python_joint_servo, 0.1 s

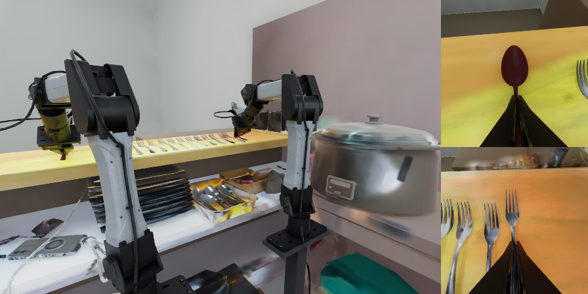R joints -16 90 86 -43 -10 -11, 423 -320 249, 69 -1 -72, -2 -100 0, 7. L joints 17 99 95 -44 15 16, 460 326 246, 70 -6 -71, -9 -100 0, 7. Camera -401 311 400, 82 -54 -20, -55 -83 0
right.servo_j([-0.271, 1.573, 1.505, -0.756, -0.173, -0.185])
right.gripper.move(0.007)
left.servo_j([0.299, 1.727, 1.657, -0.763, 0.264, 0.285])
left.gripper.move(0.007)

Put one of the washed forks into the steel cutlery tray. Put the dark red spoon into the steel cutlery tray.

right.servo_j([-0.272, 1.571, 1.548, -0.799, -0.174, -0.186])
right.gripper.move(0.000)
left.servo_j([0.302, 1.723, 1.693, -0.801, 0.266, 0.287])
left.gripper.move(0.000)
